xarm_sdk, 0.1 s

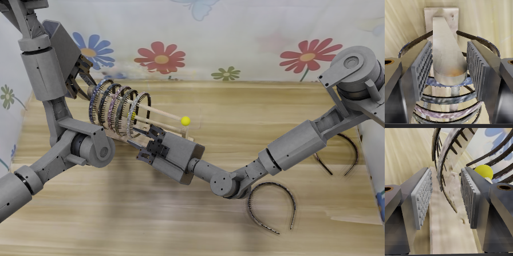R 414 171 114, 50 79 -37, 84 -34 42, 26. L 497 297 199, 10 -17 -98, 96 -25 14, 32. Camera 29 -3 878, 48 4 -87, 7 -100 0
right.set_servo_cartesian([413.5, 171.3, 114.2, 131.4, -56.2, 111.6])
right.set_gripper_position(272)
left.set_servo_cartesian([497.2, 297.5, 199.1, 172.0, 8.0, 74.0])
left.set_gripper_position(333)

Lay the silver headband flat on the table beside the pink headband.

right.set_servo_cartesian([414.2, 174.6, 113.0, 131.4, -56.2, 111.7])
right.set_gripper_position(0)
left.set_servo_cartesian([497.4, 297.3, 199.3, 171.9, 8.0, 73.9])
left.set_gripper_position(294)
